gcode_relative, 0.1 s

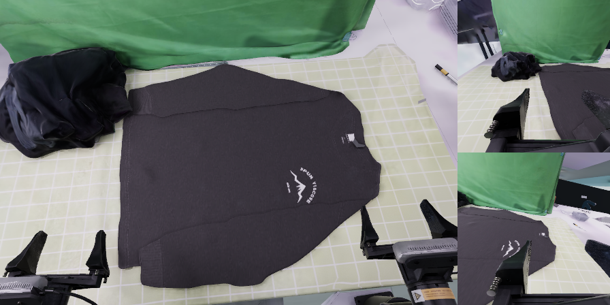R 180 -308 161, 97 -6 -23, -2 -98 18, 99. L 181 280 159, 97 -7 -24, -8 -100 -1, 99. Camera 88 7 675, 42 -4 -91, -9 -100 0

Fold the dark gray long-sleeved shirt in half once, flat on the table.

T1 G91 G1 X0.2 Y3.3 Z-2.8 A-1.9 B2.2 C1.7 S98.6
T2 G91 G1 X0.0 Y-4.2 Z-2.7 A1.3 B1.7 C-1.7 S98.6
